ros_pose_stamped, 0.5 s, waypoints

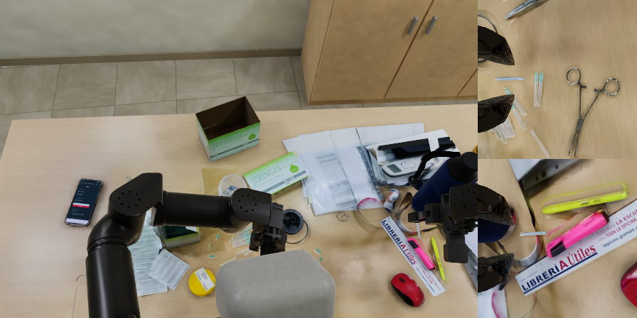R 439 -498 53, 25 -1 -97, 4 100 0, 43. L 340 -29 38, 0 0 -100, 10 100 0, 44. Camera 2 36 1196, 49 2 -87, 2 -100 -1
right_pose: {position: {x: 0.4390, y: -0.4983, z: 0.0525}, orientation: {x: 0.022, y: 0.992, z: -0.001, w: 0.125}}
right_gripper: {position: 0.0427}
left_pose: {position: {x: 0.3404, y: -0.0287, z: 0.0383}, orientation: {x: 0.048, y: 0.999, z: 0.001, w: 0.000}}
left_gripper: {position: 0.0443}

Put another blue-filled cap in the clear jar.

right_pose: {position: {x: 0.4384, y: -0.5057, z: 0.0412}, orientation: {x: 0.009, y: 0.991, z: 0.001, w: 0.132}}
right_gripper: {position: 0.0438}
left_pose: {position: {x: 0.3404, y: -0.0287, z: 0.0394}, orientation: {x: 0.044, y: 0.999, z: -0.002, w: -0.001}}
left_gripper: {position: 0.0439}
